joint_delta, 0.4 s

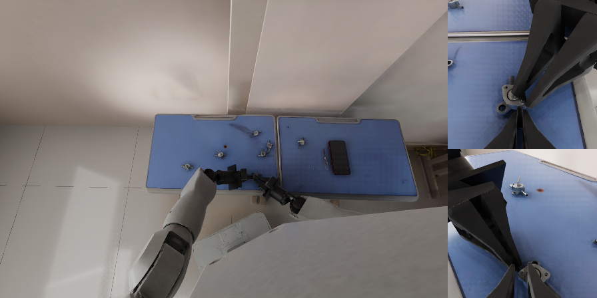R joints 21 -27 32 68 -16 36 -2, 306 -191 18, 86 40 -31, 43 -90 3, 12. L joints 19 3 -61 -34 -8 -36 48, 325 -170 6, -30 -84 -45, -92 38 -9, 5. Torso joints -47. Base. Head -26 70. Camera 180 29 975, 31 -15 -94, -43 -90 0

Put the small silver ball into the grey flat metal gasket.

R500499501500500508504495 L499500499497500501501497 B500500500
